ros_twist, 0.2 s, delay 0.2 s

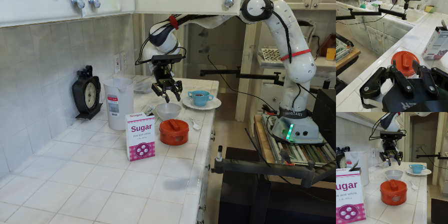R 537 193 144, -47 73 -50, 84 54 2, 48. Camera 393 1181 523, 15 -90 -40, -99 -17 1

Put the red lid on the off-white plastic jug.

twist: {linear: {x: -0.009, y: 0.011, z: -0.020}, angular: {x: -0.01, y: 0.01, z: 0.02}}
gripper: {position: 0.048}
